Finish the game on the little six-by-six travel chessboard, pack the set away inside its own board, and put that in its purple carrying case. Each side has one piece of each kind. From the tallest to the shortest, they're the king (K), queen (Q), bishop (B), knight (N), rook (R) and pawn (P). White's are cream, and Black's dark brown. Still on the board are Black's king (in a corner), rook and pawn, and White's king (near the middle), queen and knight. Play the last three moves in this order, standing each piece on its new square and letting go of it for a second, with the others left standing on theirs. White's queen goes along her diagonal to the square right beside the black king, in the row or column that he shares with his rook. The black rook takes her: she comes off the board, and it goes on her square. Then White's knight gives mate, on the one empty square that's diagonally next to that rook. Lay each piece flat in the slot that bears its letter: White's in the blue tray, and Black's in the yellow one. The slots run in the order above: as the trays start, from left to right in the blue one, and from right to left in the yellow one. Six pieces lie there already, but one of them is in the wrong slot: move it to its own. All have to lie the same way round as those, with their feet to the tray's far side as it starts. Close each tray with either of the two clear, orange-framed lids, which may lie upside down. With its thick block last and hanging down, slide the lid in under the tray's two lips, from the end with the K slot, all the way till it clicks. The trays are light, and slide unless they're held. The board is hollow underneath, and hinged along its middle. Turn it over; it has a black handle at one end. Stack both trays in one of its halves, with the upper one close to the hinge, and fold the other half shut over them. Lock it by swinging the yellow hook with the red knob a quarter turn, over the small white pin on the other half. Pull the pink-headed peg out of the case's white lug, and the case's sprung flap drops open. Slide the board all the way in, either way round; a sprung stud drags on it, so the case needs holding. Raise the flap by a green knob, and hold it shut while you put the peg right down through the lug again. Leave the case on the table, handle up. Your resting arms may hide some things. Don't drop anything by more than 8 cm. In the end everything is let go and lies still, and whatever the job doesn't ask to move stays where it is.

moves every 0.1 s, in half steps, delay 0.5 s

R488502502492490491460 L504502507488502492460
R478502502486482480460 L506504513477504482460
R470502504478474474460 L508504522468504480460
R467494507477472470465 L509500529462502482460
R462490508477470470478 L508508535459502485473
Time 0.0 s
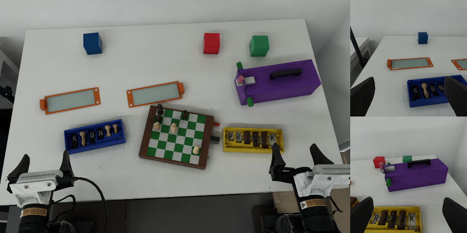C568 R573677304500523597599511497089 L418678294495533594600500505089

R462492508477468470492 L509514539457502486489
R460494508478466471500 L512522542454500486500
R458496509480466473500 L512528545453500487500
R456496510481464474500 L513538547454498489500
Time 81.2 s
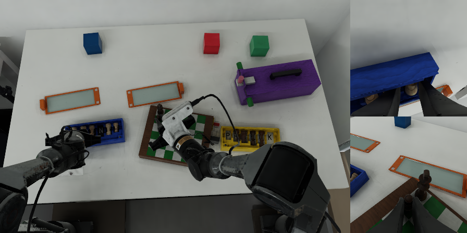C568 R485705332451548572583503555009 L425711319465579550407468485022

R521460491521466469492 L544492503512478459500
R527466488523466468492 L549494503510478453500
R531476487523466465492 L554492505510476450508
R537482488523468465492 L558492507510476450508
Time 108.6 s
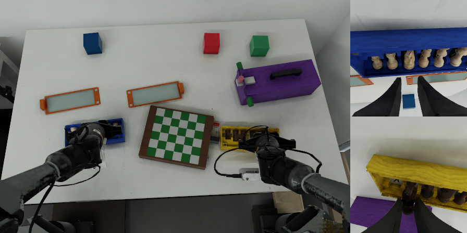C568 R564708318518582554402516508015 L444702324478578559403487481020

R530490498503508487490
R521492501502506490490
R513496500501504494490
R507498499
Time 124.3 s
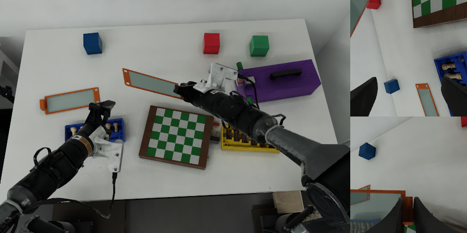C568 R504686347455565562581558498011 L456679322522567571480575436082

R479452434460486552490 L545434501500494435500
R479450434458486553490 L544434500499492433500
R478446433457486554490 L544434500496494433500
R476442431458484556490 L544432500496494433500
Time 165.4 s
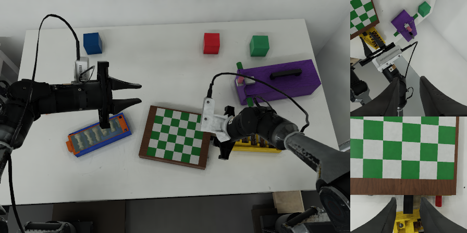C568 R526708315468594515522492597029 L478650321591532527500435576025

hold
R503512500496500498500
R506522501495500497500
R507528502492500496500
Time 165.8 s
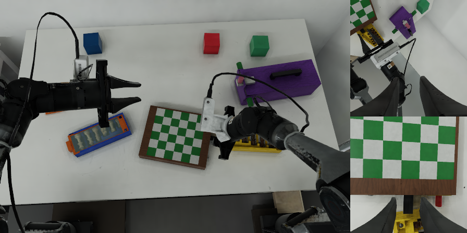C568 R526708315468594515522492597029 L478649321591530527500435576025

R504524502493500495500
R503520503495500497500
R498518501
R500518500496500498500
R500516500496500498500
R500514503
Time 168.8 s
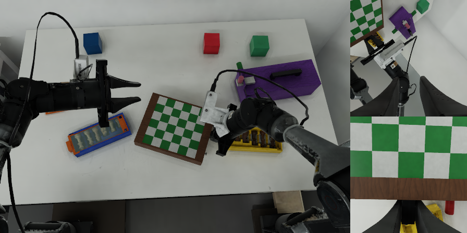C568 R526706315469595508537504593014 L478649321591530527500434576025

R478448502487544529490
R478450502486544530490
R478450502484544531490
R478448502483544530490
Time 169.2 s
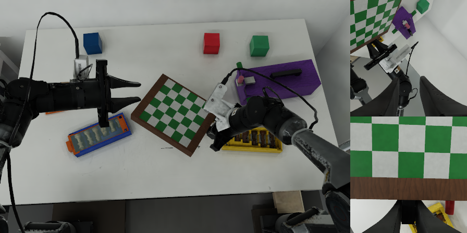C568 R523699316461591512557514581014 L478649321591530527500434576025

R477446501482542531490
R477446501482540531490
R477444504481540534490
R475442505481540534490
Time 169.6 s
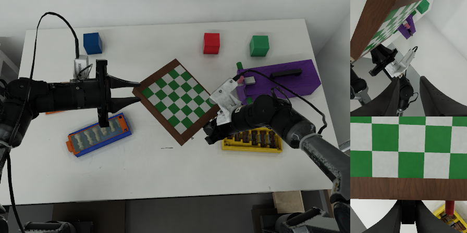C568 R520693317452586517572527564014 L478649321591530527500434576025

R475442505481538534490
R477442504480538535490
R477440504478536536490
R475440505477536535490
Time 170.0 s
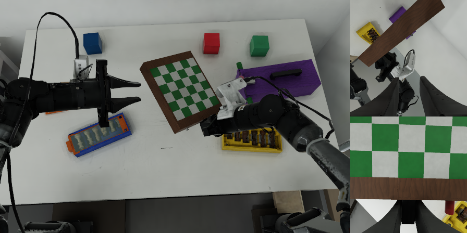C568 R517686317445581520579543544014 L478649321591530527500434576025

R476440502475534536490
R474438503475532536490
R473434505477532538490
R474430506477530538490
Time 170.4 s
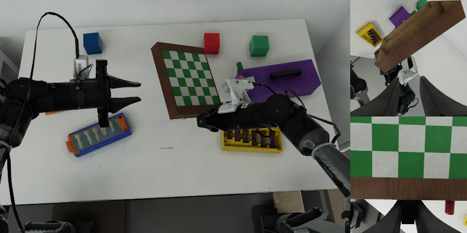C568 R513680318438575523578558521014 L478649321591530527500434576025

R474430506475528539490 L523500518
R474428506475526539490 L546498537
R480440504484518531490 L544498537
R480440504483518530490 L549498543
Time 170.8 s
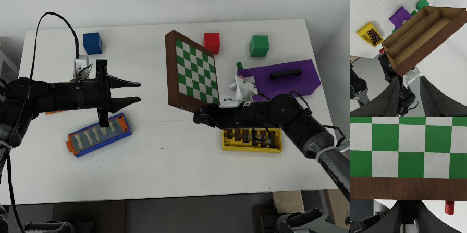C568 R511675318433570525572569500014 L478649321591530527500434576025

R478436502483518533490 L555498548
R481444503485514528490 L546496540
R477438501484514531490 L525496526503494500500
R476432502480516535490 L507494512503494500500
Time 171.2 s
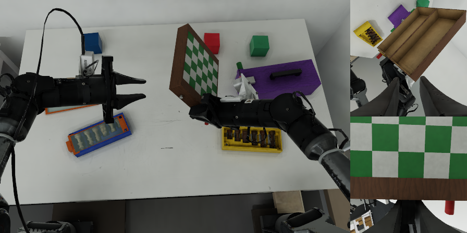C568 R507668319426562528557579476014 L482648324592530525501435576025

R473426502474518540490 L501492507506496501500
R472422500472518541490 L501492504
R472420497471516543490 L500494503
R469420494471514543490 L500494503
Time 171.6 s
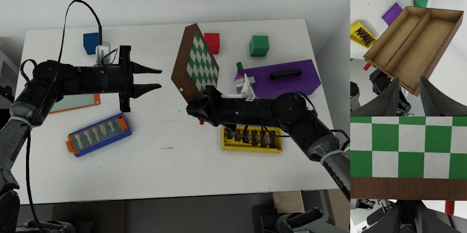C568 R505663320423556529545581462014 L490649330592530525501435576025

R471422493472510541490 L500494503
R472426492475506536490 L500494500
R475432489480504532490 L500494497
R480444488488500526490 L500494497
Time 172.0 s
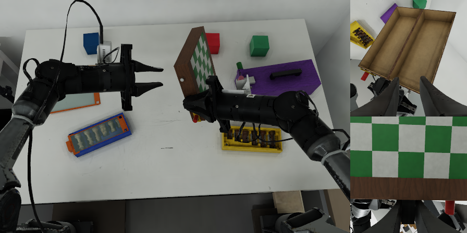C568 R503658321419550531529580447014 L490649331592530526500436577025

R480448488491500523490 L500494497
R481448490491498523490 L499496498
R480446488489498525490
R481444490489498525490
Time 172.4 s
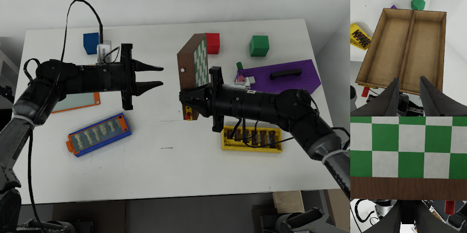C568 R500651322415542532510573432014 L490649332591530527499435576025

R480446488489498525490
R483452488492498522490
R484458487496496517490
R487462487499494514490
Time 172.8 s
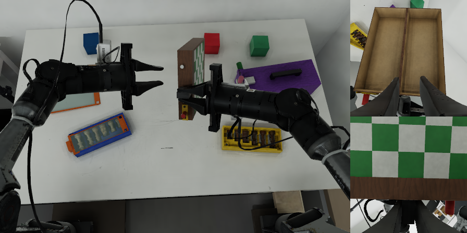C568 R499648322413538532502567426014 L490649332591530527499434575025

R487464487502494512490
R488466486502494512490
R488466486502494512490
R490470488503494510490
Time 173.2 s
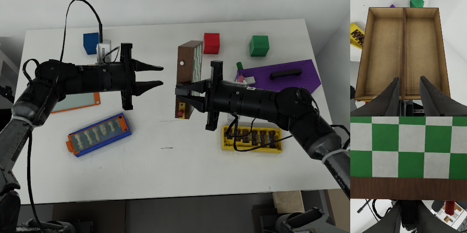C568 R497645323412534533495562422014 L490648332591530527499434575025

R492478491504496507490
R498486494
R500492497
hold
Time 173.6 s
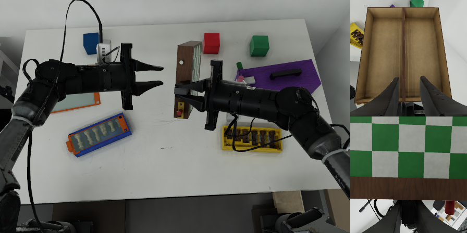C568 R497643323411532532494561421014 L490648332591530527499434575025

hold
hold
hold
hold
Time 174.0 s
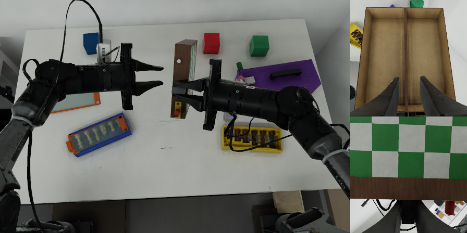C568 R496640321409529531493561421014 L490648332591530527499434575025

L518510503499502498500
L535518507499504498500
L530518508
L531522516
L530520517500500500500
L533520517
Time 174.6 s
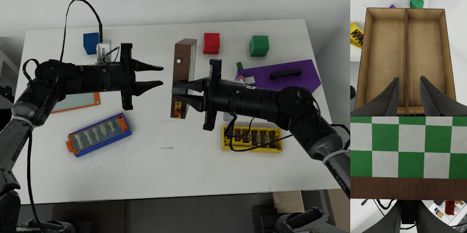C568 R496640321409529530493562422014 L490648332591530527499434575025

L523516512
L520514512
L517512512
L519512510
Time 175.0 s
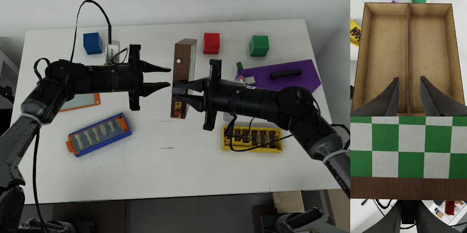C568 R496640321409529530493562422014 L495650332592529525500434575025

L519512510
L519510510
L519510510
L515508508
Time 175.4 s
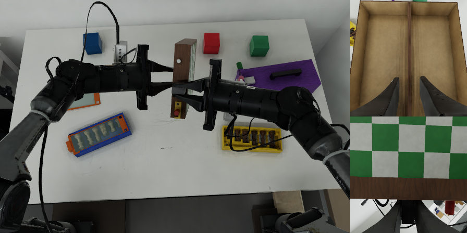C568 R496640321409529530493562422014 L499652333592529525500434575025

L508506506
L505504506
L502504506
L504504505
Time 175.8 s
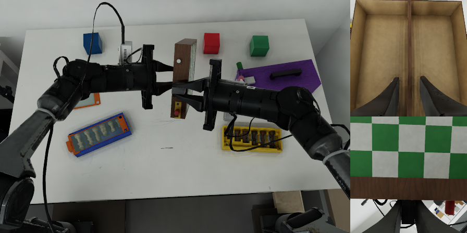C568 R496640321409529530493562422014 L502653334592529525500435576025

L503504503
L503504503
hold
hold
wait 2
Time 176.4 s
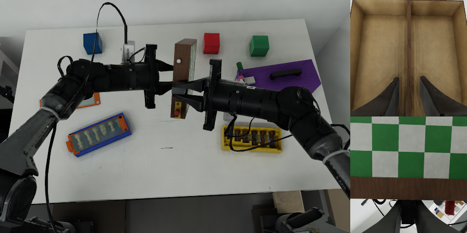C568 R496640321409529530493562422014 L503654334592529525500435576025

L500500500502502499474
L500500500502502499475
L500500500502500499488
hold
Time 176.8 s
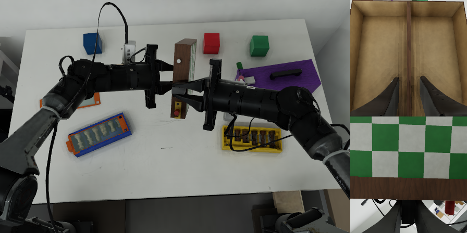C568 R496640321409529530493562422014 L503654335592530525500434575025

hold
hold
hold
hold
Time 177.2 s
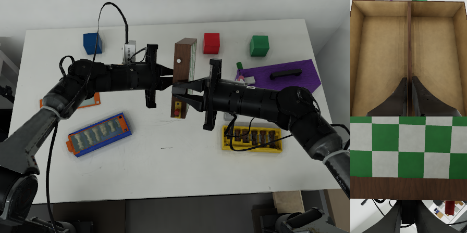C568 R496640321409529531493562422014 L503655335592529525500434575005

hold
hold
R499500498497500500516
R499500498497500500516
R500500500497500500513
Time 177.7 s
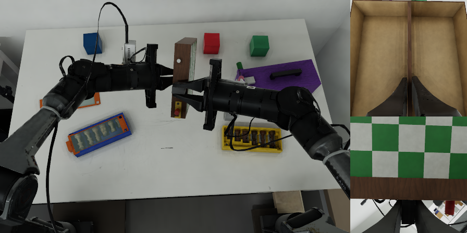C568 R496640321409529531493563422014 L503654335592529526500434575005

R501506502
R501508502 L500496500
R500508503 L500496500
R528500493 L500496500
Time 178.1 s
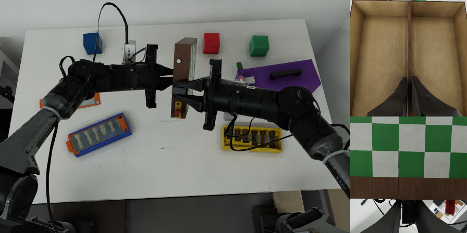C568 R496640321409529531493563422016 L503654335592529526500433575005

R555494485
R577494483500510497500
R587502485499518498500
R589514494496532498500
R591522503494542499500
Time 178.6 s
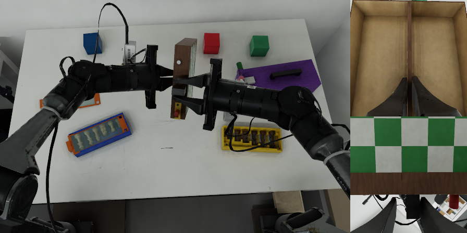C568 R496639321409528530493561421028 L503655335592529525500433574005

R591526510493548501500
R595528517493552501500
R568524522494538499500 L498514501503506516496
R541522521494524499500 L500532503507512530496
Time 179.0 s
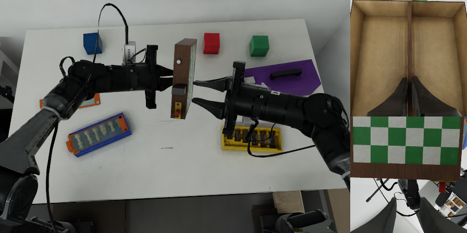C568 R507636318411528536489563423028 L503655335592529525500434575005

R519518520494514499500 L500546503508514540496
R514518520494510499500 L500560503509514545496
R514518520494510499500 L498562504510512546496
R513518518494508499500 L498562507511510548496
